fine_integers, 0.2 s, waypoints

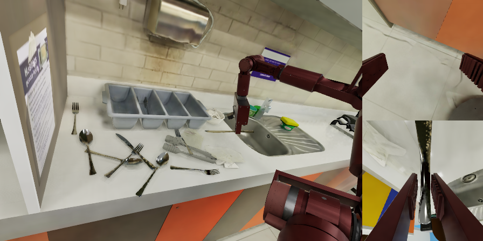R 361 -783 120, -30 -19 -93, 53 -85 0, 16. L 484 391 -437, 53 -1 -85, -3 -100 0, 92. Base. Head -49 40. Camera 205 -33 491, 45 -73 -51, -70 -65 30
36149,-78281,12046,28757,8252,-5312,1564,48351,39064,-43741,30153,-428,8585,9200,0,0,0,-8512,6982

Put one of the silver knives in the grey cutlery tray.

37473,-76226,12813,29364,8175,-3755,0,48334,39075,-43747,30142,-436,8593,9200,0,0,-4,-8500,6974
